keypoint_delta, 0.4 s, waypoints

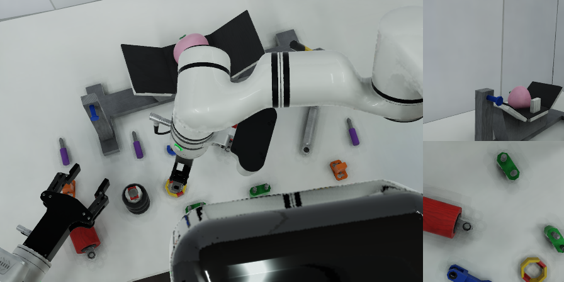R -46 830 285, -11 99 5, -29 2 -96, 50. L -195 802 251, 45 17 88, 89 0 -45, 48. Camera 922, 0 93 37, 100 0 0

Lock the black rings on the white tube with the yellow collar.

R488500495499500504496500495 L500500500504500498496500502
